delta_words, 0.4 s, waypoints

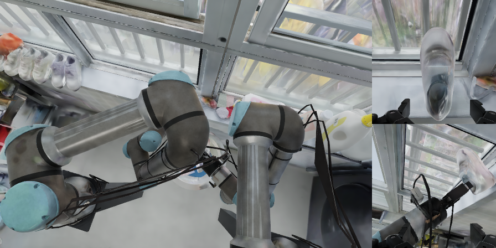R 11 876 168, -67 14 73, 31 94 11, 88. L -71 982 368, 22 66 72, 96 -1 -28, 88. Camera 1097, 0 96 27, 100 0 0

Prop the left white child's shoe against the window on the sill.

R right 0 close 1 L left 138 up 23 away 43 tipnear 1
